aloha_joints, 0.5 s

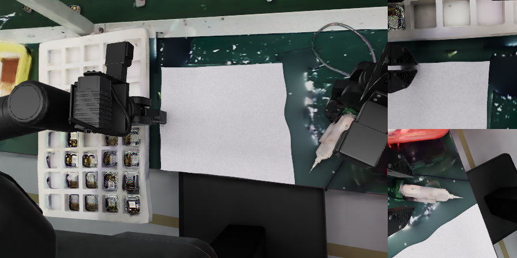R joints -4 -82 29 -123 16 -29 75, 216 -280 101, -23 11 -97, 43 90 1, 48. L joints -48 54 -85 -131 137 11 82, 231 115 52, 0 -3 -100, 2 -100 3, 9. Camera 154 -194 717, 7 32 -95, 2 -95 -32
[-0.836, 0.946, -1.491, -2.285, 2.384, 0.195, 1.429, 0.08, -0.066, -1.430, 0.499, -2.139, 0.285, -0.501, 1.315, 0.44]

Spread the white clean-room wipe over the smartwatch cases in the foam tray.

[-0.773, 1.206, -1.498, -2.444, 2.318, 0.213, 1.288, 0.00, -0.066, -1.430, 0.499, -2.139, 0.285, -0.501, 1.315, 0.45]
